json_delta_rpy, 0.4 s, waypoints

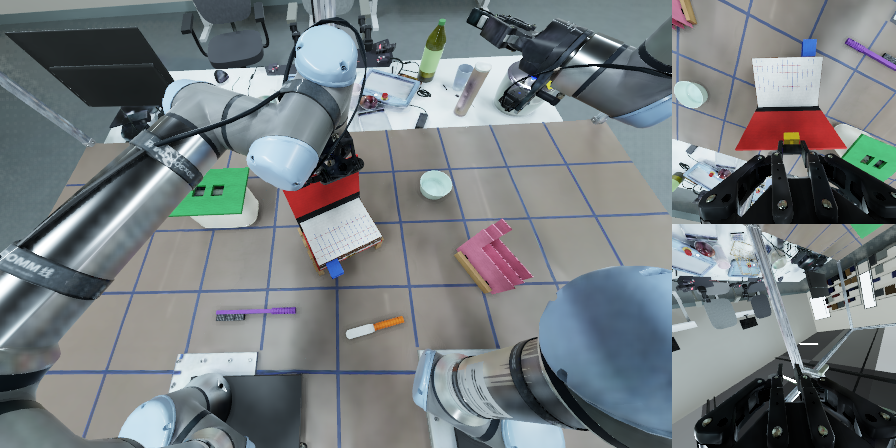R 705 -298 568, 77 64 2, -62 73 30, 22. L 548 12 343, 22 10 -97, -42 91 0, 31. Camera 181 -34 810, 42 3 -91, -2 -100 -5

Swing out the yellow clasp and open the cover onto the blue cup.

{"right": {"position": {"x": 0.0, "y": 0.0, "z": -0.1}, "rotation": {"roll": -0.1, "pitch": -0.1, "yaw": 0.0}}, "left": {"position": {"x": 31.8, "y": 14.8, "z": -1.5}, "rotation": {"roll": 0.1, "pitch": 0.0, "yaw": 0.0}, "grip": 0.00}}
